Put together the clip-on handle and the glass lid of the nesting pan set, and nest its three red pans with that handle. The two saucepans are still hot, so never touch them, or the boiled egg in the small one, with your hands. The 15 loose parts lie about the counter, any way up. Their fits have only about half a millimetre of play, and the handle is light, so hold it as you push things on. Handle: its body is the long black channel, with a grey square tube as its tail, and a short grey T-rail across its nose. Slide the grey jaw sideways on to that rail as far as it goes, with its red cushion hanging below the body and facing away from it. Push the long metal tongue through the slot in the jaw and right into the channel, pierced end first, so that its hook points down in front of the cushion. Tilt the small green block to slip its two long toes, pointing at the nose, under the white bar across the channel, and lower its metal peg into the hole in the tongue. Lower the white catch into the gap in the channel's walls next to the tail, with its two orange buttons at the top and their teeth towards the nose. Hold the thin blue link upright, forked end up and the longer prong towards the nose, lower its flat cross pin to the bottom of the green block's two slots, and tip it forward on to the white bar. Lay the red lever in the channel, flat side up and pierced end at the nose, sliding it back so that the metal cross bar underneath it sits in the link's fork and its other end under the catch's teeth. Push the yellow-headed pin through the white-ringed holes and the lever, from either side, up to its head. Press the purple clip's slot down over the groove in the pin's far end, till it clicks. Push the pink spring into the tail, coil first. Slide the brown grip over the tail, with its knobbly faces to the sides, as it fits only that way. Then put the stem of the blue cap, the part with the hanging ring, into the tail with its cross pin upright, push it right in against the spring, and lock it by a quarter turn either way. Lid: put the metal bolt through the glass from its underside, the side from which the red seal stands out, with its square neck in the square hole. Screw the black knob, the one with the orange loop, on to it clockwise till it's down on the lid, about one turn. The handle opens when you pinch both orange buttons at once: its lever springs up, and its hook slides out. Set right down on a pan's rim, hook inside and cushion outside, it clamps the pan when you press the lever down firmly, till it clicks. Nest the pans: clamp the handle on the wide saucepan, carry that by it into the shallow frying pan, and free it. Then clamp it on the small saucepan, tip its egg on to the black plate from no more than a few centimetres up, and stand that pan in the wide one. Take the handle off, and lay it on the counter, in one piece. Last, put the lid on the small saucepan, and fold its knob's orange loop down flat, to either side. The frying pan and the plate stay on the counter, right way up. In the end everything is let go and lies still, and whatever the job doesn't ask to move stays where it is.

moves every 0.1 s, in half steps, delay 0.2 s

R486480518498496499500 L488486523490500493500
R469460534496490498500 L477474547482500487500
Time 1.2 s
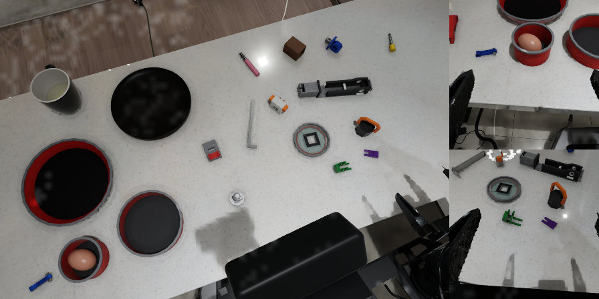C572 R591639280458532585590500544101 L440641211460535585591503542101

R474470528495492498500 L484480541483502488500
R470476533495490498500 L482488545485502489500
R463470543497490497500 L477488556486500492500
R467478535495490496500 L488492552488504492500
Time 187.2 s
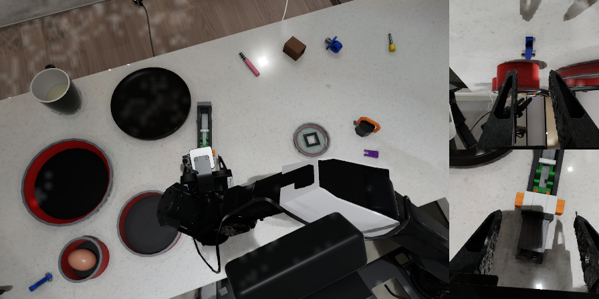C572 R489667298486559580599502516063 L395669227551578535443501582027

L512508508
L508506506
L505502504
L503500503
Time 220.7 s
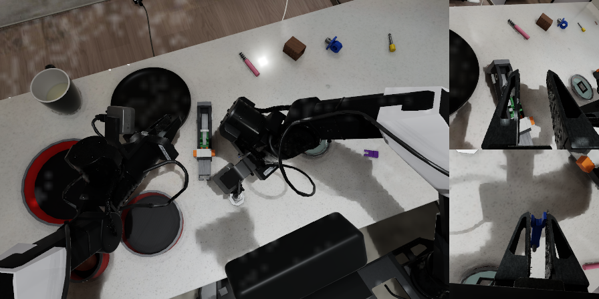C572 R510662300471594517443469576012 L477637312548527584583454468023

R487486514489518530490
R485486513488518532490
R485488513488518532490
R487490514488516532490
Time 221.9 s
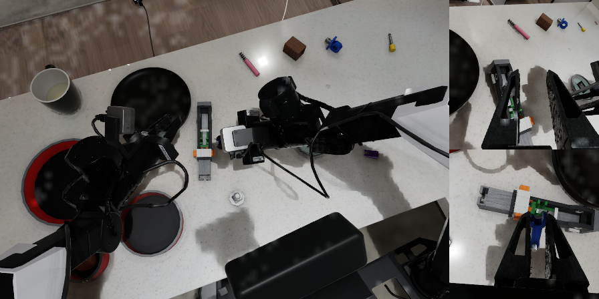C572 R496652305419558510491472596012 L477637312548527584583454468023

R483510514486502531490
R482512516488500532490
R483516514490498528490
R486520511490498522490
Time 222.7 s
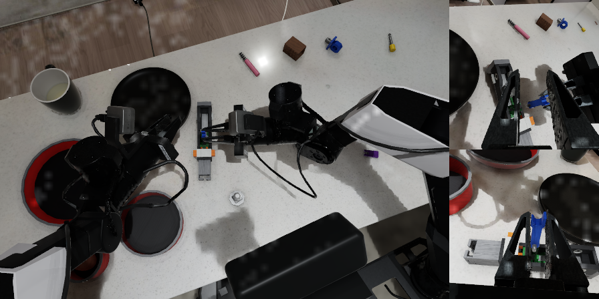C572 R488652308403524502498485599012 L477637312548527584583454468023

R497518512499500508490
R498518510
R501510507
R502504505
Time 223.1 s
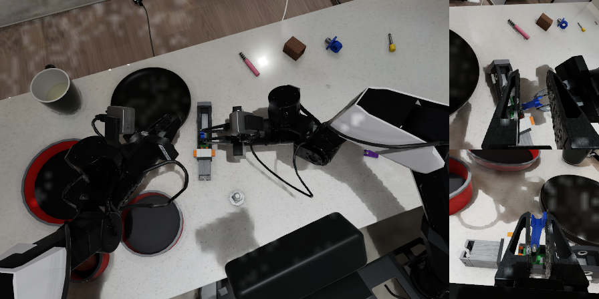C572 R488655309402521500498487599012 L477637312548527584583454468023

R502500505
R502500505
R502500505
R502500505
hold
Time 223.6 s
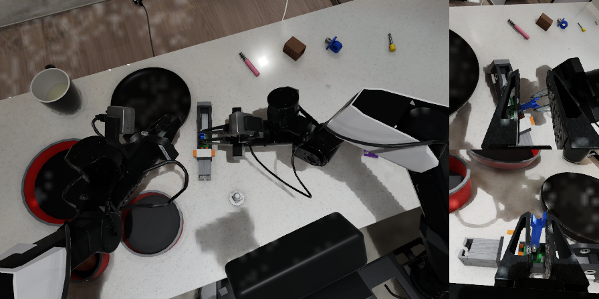C572 R488656309402520500498487599012 L477637312548527584583454468023

hold
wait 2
R500504500
R500510500499500502490
R499514502
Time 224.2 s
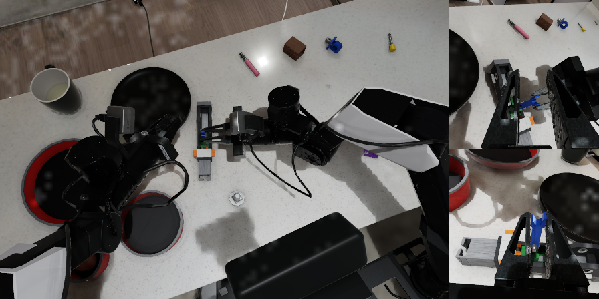C572 R488656309402520501498486599012 L477637312548527584583454468023

R500520500496498500490
R500514500
R500506500
hold
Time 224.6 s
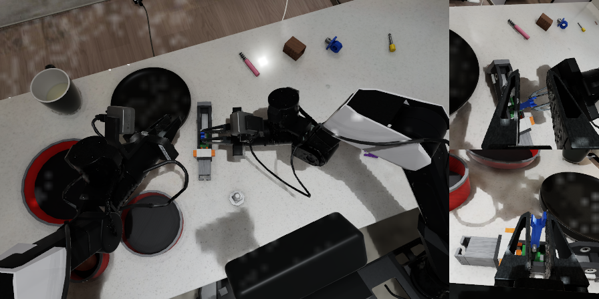C572 R488658310402519500497488599012 L477637312548527584583454468023

hold
R500504500
R503508499501502498490
R503510499
R501510498
R500512500
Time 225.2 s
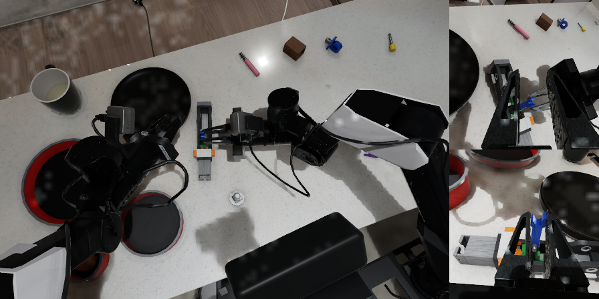C572 R488658310402518500497488599012 L477637312548527584583454468023

R499512502
R499514502
R501518503
R502514501
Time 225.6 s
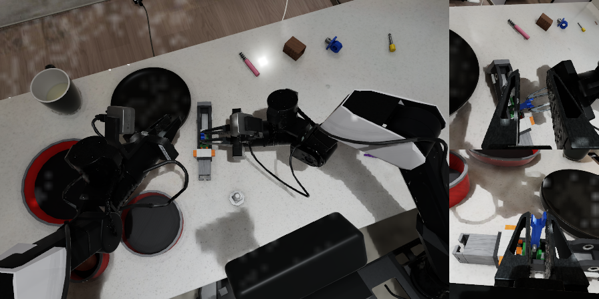C572 R488659310402519500497488599012 L477637312548527584583454468023

R502508501
R500504500
R500504500
R500504500
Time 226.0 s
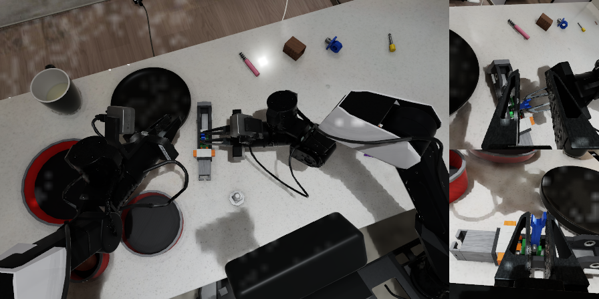C572 R488661310402519500498488599012 L477637312548527584583454468023

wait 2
R501504498
R500506500
R500508500
R502510501
R502512501
R501516503
R501516503
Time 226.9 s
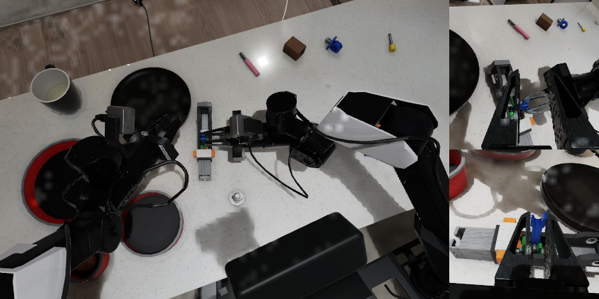C572 R488663310402520500498488599012 L477637312548527584583454468023

R501516503
R499508502
R501504503
R502504501
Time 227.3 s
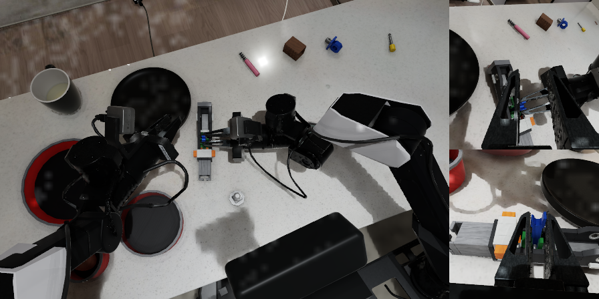C572 R488665310402519501498488599012 L477637312548527584583454468023

R502504501
R502504501
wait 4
R500502504485500500490
R501502507470500499490
R502504510463500499490
R500502509463500499490
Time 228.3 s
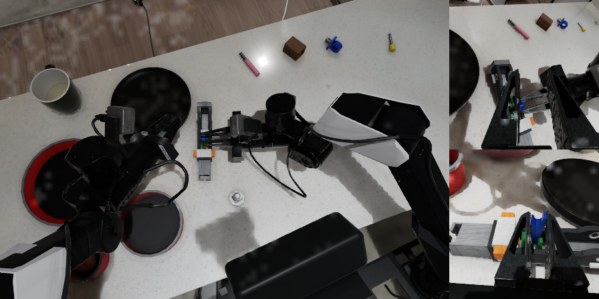C572 R488664311402519499498497600012 L477637312548527584583454468023

R500504511463500499490
R500504511465500500490
R500504509465500500490
R500506509463498499490
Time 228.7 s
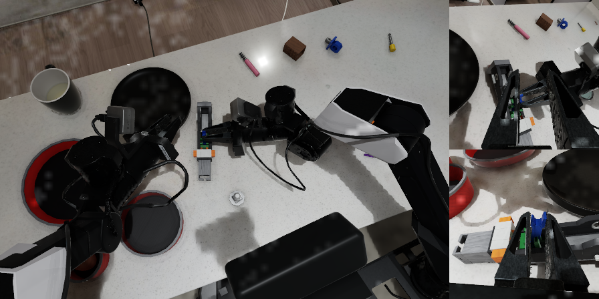C572 R488665313402518494498523597012 L477637312548527584583454468023

R500506509463498499490
R500506511464500497490
R499504506479500497490
R499504502494500499490
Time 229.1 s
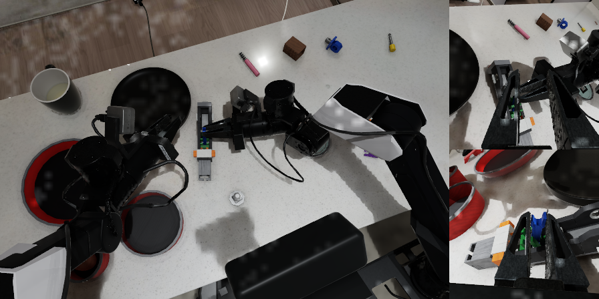C572 R488666315402516490498546589012 L477637312548527584583454468023

hold
hold
hold
R499500497498500499514
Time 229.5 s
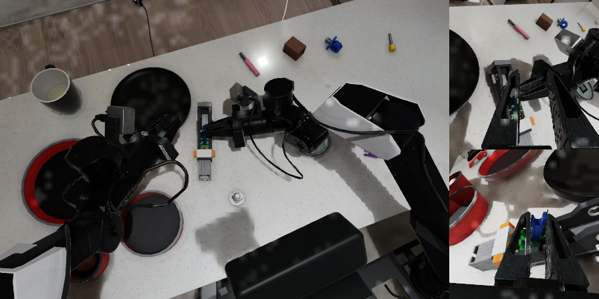C572 R488666316402516489498548588012 L477637312548527584583454468023

R499500497498500499510
R498500499500500500507
R498494499
R498494499
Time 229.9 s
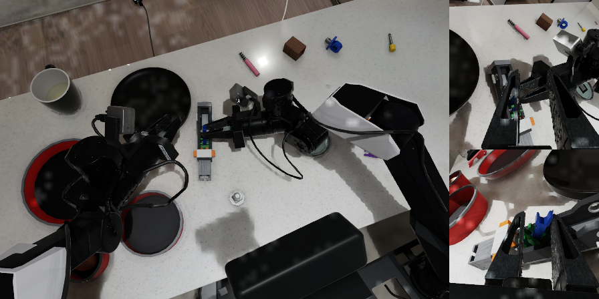C572 R488667315402517489498549587021 L477637312548527584583454468023

R500496500
R500496500
hold
R511494500
R523494502
R533494504
R532494506
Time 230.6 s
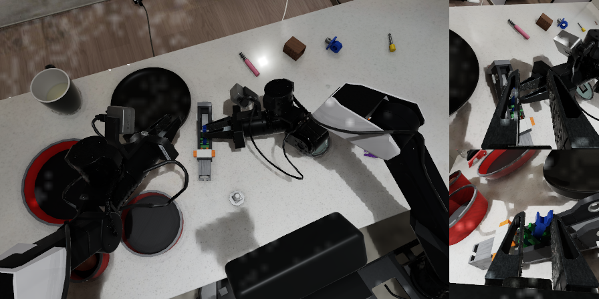C572 R489666315402516489498549587021 L477637312548527584583454468023

R526494505
R521494503
R519496502
R519498502
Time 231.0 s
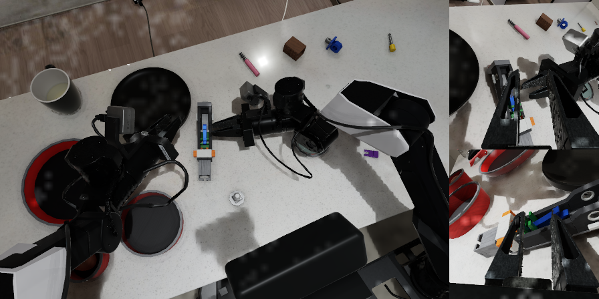C572 R494665316402517489499549587021 L477637312548527584583454468023

R519498502
R518496504
R510496502
R505498502
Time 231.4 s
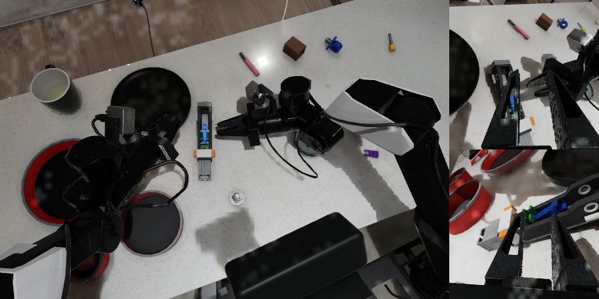C572 R497665316402517489499550587021 L477637312548527584583454468023

hold
hold
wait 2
L475506482495494506527
L452512465492490512527
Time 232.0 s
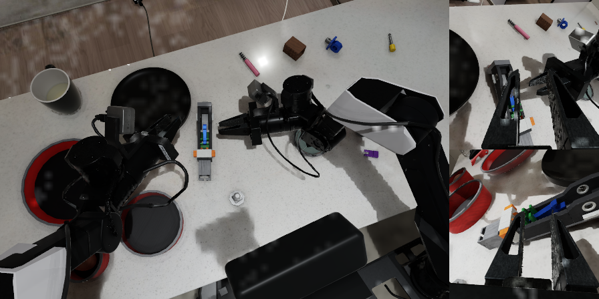C572 R497665317402516489499549587021 L477637311547528584583454468028

L439514455492488514516
L437514454492486514500
L438518452490486513500
L440516453490488513500
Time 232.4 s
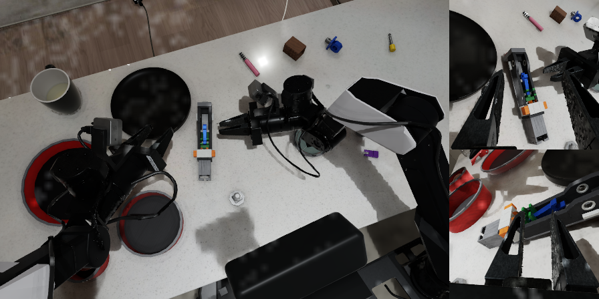C572 R498665317402516489499549587021 L468639304539535585588460476049

L437516454490488513500
L437516454491488511500
L439516455489488510500
L438516452489488510500
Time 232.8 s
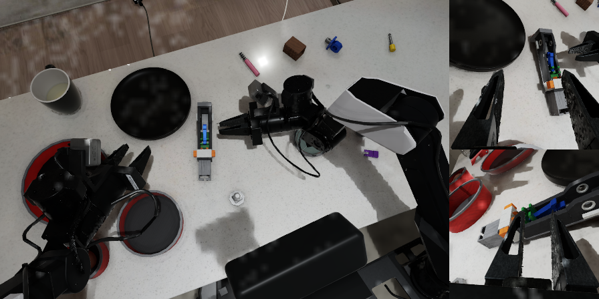C572 R498665317402516489499549587021 L456642296529543585593466485049

L438514452489488510500
L440514453491488511500
L442516454489488510500
L440518453490488508500
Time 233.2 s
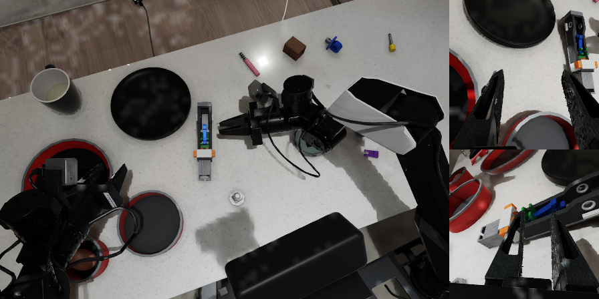C572 R498665317402516489499549587021 L444645287519551584596473495049

L442516454490488508500
L440516453490488508500
L438514452488488508500
L440516453489488506500
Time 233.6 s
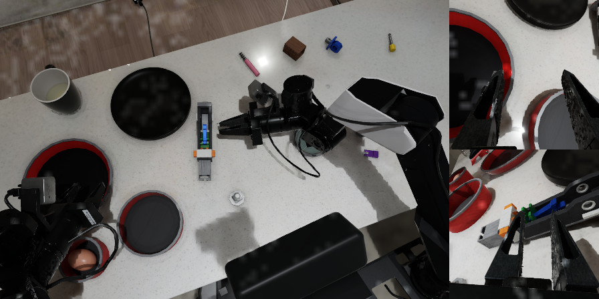C572 R498665317402516489499549587021 L433648279509557581598479504049

L440514453490488507500
L438516452490488507500
L440516453489488506500
L440516453489488506500
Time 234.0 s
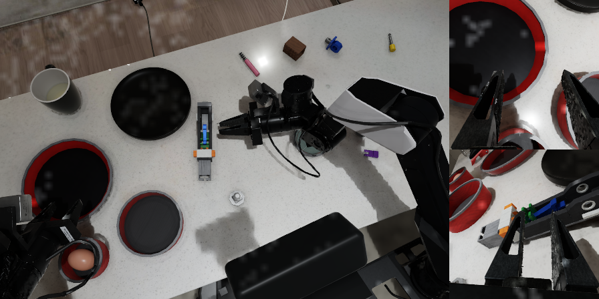C572 R498665317402516489499549587021 L422651270501563578598484512049

L437516454489488506500
L436514456491486505500
L437514454489486504500
L437516454489488504500
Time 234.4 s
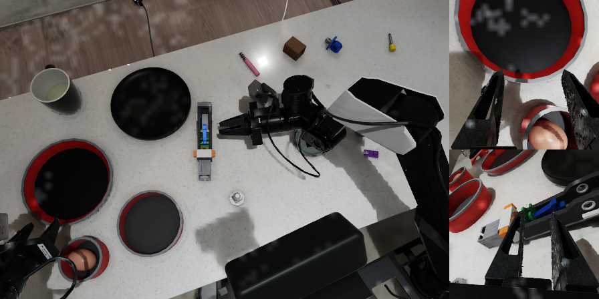C572 R498665317402516489499549587021 L411654261492568573597489521049

L439516455489488504500
L437518454490486502500
L437518454490486502500
L437518454490488502500
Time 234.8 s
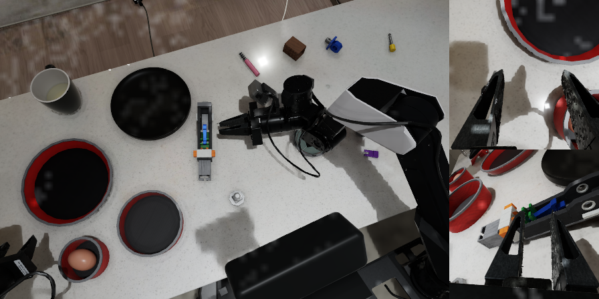C572 R498665317402516489499549587021 L399657252485573567596494529049

L439516455490488502500
L435516453490486502500
L439516455491488500500
L443516457493488501500
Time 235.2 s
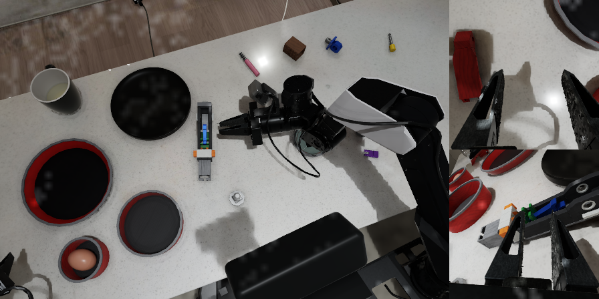C572 R498665317402516489499549587021 L386660242477577560593498537049

L449514462493490501500
L457512468494492499500
L465510475496492500500
L472510479497494501500
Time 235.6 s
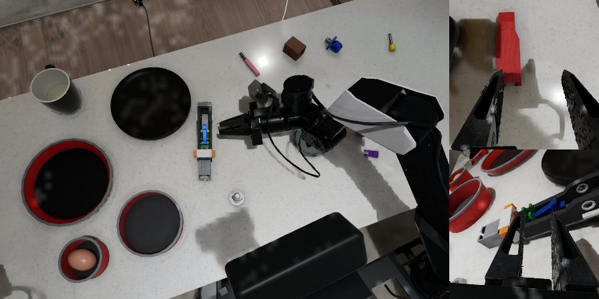C572 R498665317402516489499549587021 L378662236474579555591501542049

L483506488
L487510499
L492512507
L495514511
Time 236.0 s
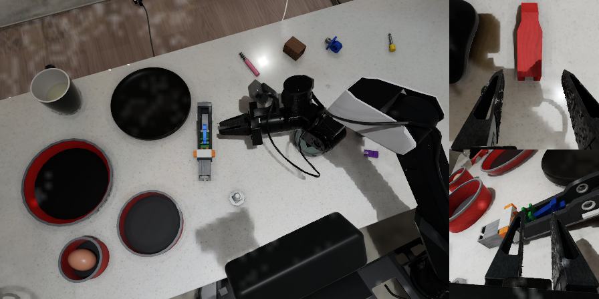C572 R498665317402516489499549587021 L375664234472580553589502545049

L495514511
L494514513
L495516511
L498512510
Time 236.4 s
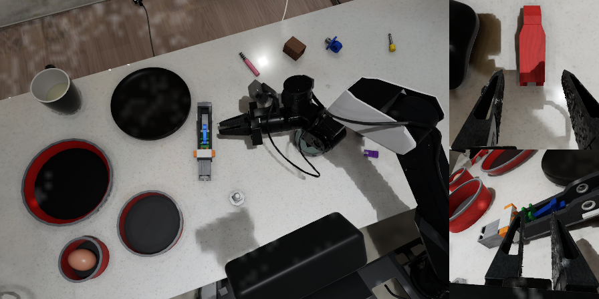C572 R498665317402516489499549587021 L374666235472580554589502545049

L499506506
L500504504
hold
hold
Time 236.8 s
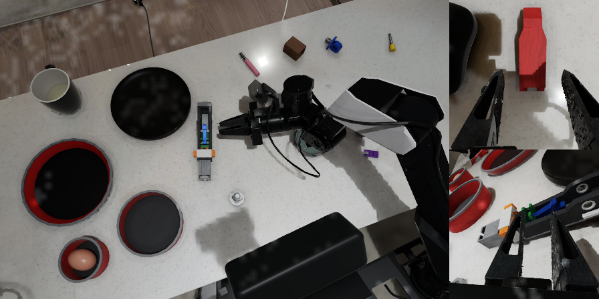C572 R498665317402516489499549587021 L373667236472580554589502545049

hold
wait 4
L496514509
L494530517
L498536519
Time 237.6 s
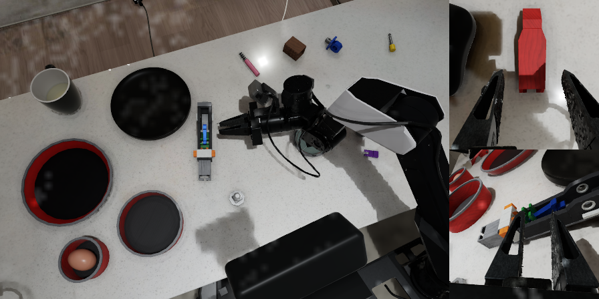C572 R498665317402516489499549587021 L373668237471579554589502545049

L500534515497500497500
L496526514
L496522514
L496512509
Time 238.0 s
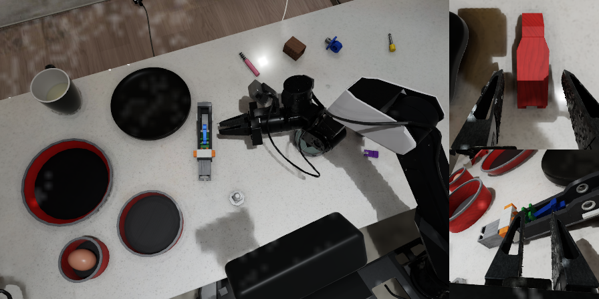C572 R498665317402516489499549587021 L372674240472580553589502545049

L498504504
hold
hold
L501500498500500500460
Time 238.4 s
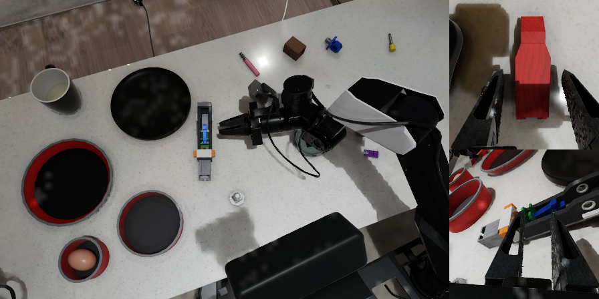C572 R498665317402516489499549587021 L371675241472580553589501545049

L501500498500500500460
L500500500500500500463
L500500500500500500472
L501500498500500500472
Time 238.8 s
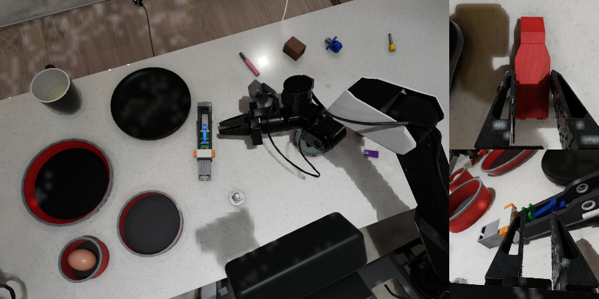C572 R498665317402516489499549587021 L371675241472580553589501545029

L501500498500500500472
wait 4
L500484500
L498470499
L498460499
L496454500
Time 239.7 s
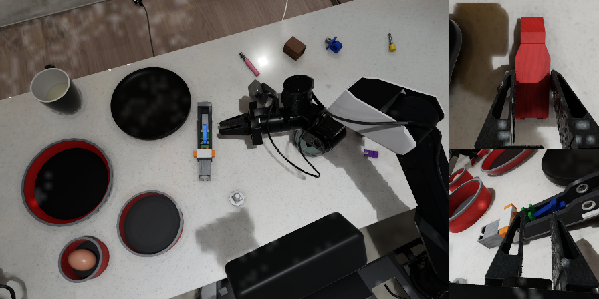C572 R498665317402516489499549587021 L372674241473581552589501545029

L498472499
L497486501
hold
hold
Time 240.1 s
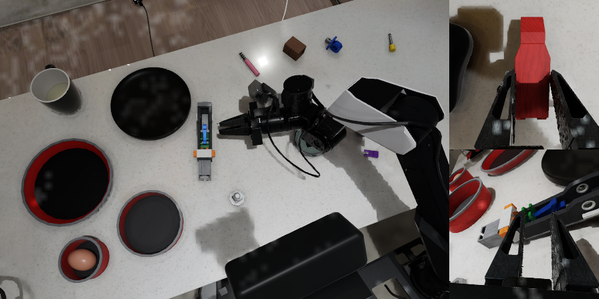C572 R498665317402516489499549587021 L371668241472580553589502545029

hold
R520494505 L522486514501502498490
R540488509 L544472529499504497490
R553482515 L558462541497508497490
R554480516 L563462546497508497490
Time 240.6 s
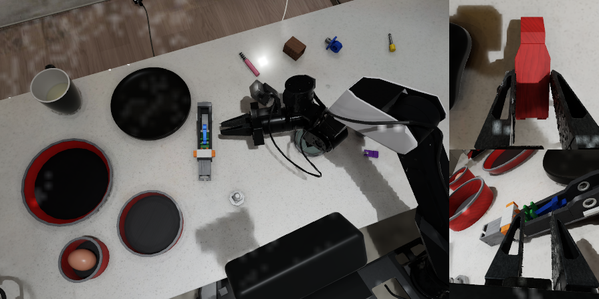C572 R501664317402516488498550587021 L374666243473581552590501545029

R554480516 L562466543496508498490
R553482515 L560466542498508499490
R532490512 L562468543499508497490
R511496505 L564470544498508499490
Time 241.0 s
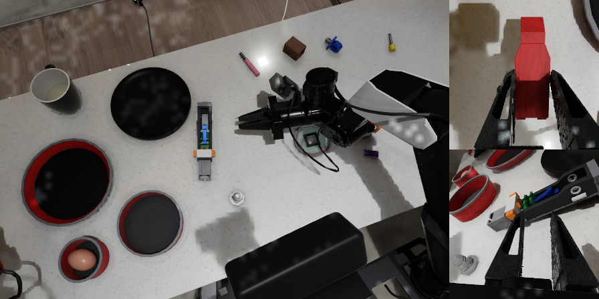C572 R511661319402516489498550587021 L386660250478583551591500541029

L562472543498510499490
L564474544498510499490
L564476544498508499490
L565478545499508497490
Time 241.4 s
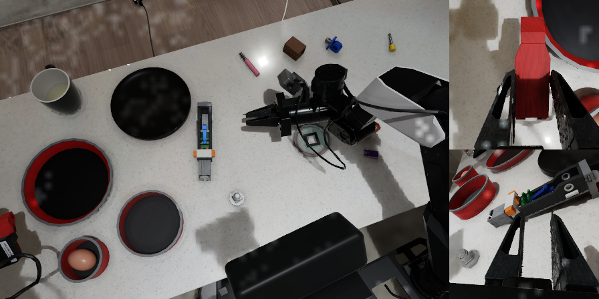C572 R513660320402516489499549587021 L397656258481584550593500537029

L565480545501510498490
L568482544500510500490
L566484543498508499490
L568486544498510499490
